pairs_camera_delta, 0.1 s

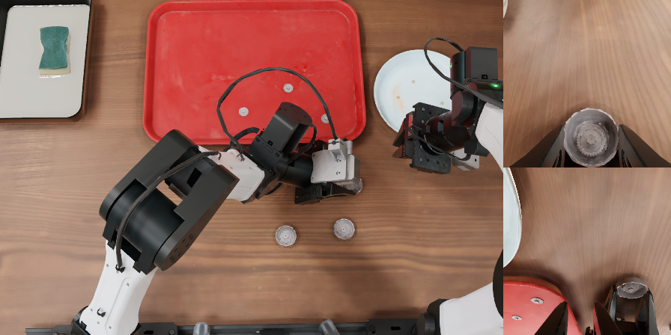R 249 -30 889, -33 18 93, -12 97 -23, 17. L 170 28 934, 86 23 45, -9 95 -31, 35. Camera 913, 0 -30 -95

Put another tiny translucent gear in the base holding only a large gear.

R: position x=+35 y=-35 z=+6 rotation rx=+0.1 ry=+5.9 rz=-2.5 grip=-1 | L: position x=+0 y=+0 z=+0 rotation rx=+0.1 ry=+0.0 rz=+0.1 grip=-5
